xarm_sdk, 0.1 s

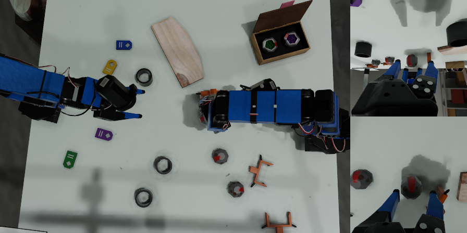R -3 -66 63, -1 1 -100, 86 51 0, 45. L -2 102 75, -4 -77 -64, 100 -4 -1, 47. Camera -118 1 722, 16 2 -99, 12 -99 0
right.set_servo_cartesian([-2.6, -65.7, 62.7, -179.7, -0.6, 120.7])
right.set_gripper_position(336)
left.set_servo_cartesian([-2.2, 101.7, 74.6, -179.2, 50.5, 88.3])
left.set_gripper_position(348)

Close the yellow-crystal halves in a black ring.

right.set_servo_cartesian([-2.6, -67.0, 53.8, -179.9, -0.9, 120.7])
right.set_gripper_position(347)
left.set_servo_cartesian([-2.2, 101.5, 74.8, -179.2, 50.5, 88.2])
left.set_gripper_position(356)
